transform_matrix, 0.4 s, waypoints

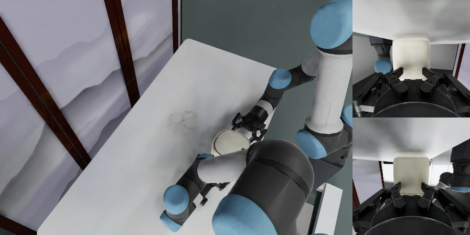R 341 -59 97, 19 98 0, -98 19 -1, 62. L 369 72 97, -20 -98 0, 98 -20 1, 62. Camera 296 522 1017, 28 -49 -83, -87 -48 -1
right matrix: 0.006 -0.982 0.190 0.341 -0.002 0.190 0.982 -0.059 -1.000 -0.006 0.000 0.097; gripper: 0.062
left matrix: 0.005 0.980 -0.197 0.369 -0.004 -0.197 -0.980 0.072 -1.000 0.006 0.003 0.097; gripper: 0.062

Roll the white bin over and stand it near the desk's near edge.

right matrix: 0.004 -0.981 0.195 0.342 0.000 0.195 0.981 -0.061 -1.000 -0.004 0.000 0.090
left matrix: 0.000 0.980 -0.200 0.370 -0.007 -0.200 -0.980 0.071 -1.000 0.001 0.007 0.091
